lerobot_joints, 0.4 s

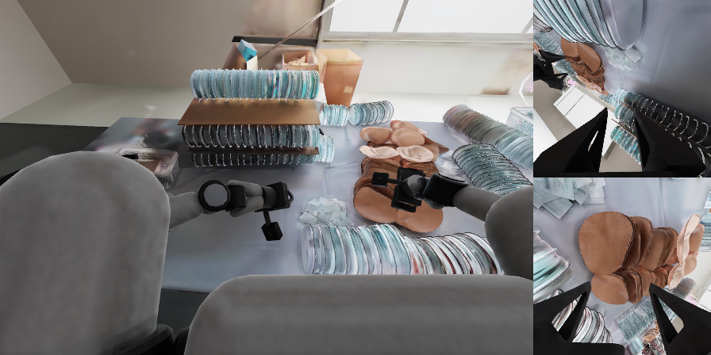R joints -3 74 -18 -122 -14 43 -34, 508 -388 172, 49 -17 -85, 80 -30 52, 89. L joints -21 59 -52 -130 -88 -17 -27, 440 6 225, 48 -58 -66, 22 81 -55, 39. Torso joints 720. Base. Camera 62 60 699, 70 0 -71, 0 -100 0
{"right_j1.pos": -3.0, "right_j2.pos": 74.2, "right_j3.pos": -18.4, "right_j4.pos": -121.7, "right_j5.pos": -14.1, "right_j6.pos": 43.1, "right_j7.pos": -34.3, "right_grip.pos": 99, "left_j1.pos": -21.1, "left_j2.pos": 58.6, "left_j3.pos": -51.8, "left_j4.pos": -129.9, "left_j5.pos": -88.0, "left_j6.pos": -17.3, "left_j7.pos": -26.9, "left_grip.pos": 44, "t1.pos": 720.0, "forward.pos": 0.0, "left.pos": 0.0, "turn_left.pos": 0.0}

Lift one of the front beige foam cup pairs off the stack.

{"right_j1.pos": -3.0, "right_j2.pos": 74.2, "right_j3.pos": -18.4, "right_j4.pos": -121.7, "right_j5.pos": -14.1, "right_j6.pos": 43.1, "right_j7.pos": -34.3, "right_grip.pos": 100, "left_j1.pos": -21.1, "left_j2.pos": 58.6, "left_j3.pos": -51.8, "left_j4.pos": -129.9, "left_j5.pos": -88.0, "left_j6.pos": -17.3, "left_j7.pos": -26.8, "left_grip.pos": 44, "t1.pos": 720.0, "forward.pos": 10.2, "left.pos": -7.6, "turn_left.pos": 0.7}
